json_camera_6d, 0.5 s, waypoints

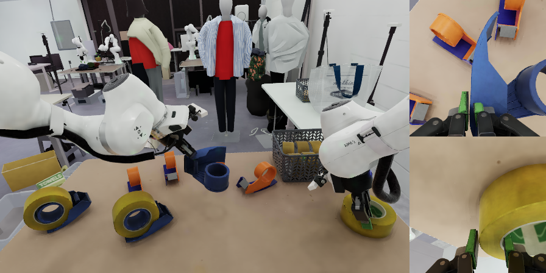R 453 232 628, 38 90 20, 58 -40 71, 28. L -37 63 737, 46 54 70, 57 43 -70, 4. Camera 569, -7 -89 -45
{"right": {"position": [0.453, 0.232, 0.628], "rotation": [-0.722, 0.147, 0.677, 0.582, -0.402, 0.707], "gripper": 0.028}, "left": {"position": [-0.037, 0.063, 0.737], "rotation": [0.680, -0.726, 0.105, 0.568, 0.430, -0.702], "gripper": 0.004}}

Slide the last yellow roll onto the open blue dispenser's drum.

{"right": {"position": [0.413, 0.162, 0.596], "rotation": [-0.812, 0.167, 0.559, 0.455, -0.419, 0.786], "gripper": 0.000}, "left": {"position": [-0.038, 0.063, 0.737], "rotation": [0.680, -0.726, 0.106, 0.568, 0.429, -0.702], "gripper": 0.000}}
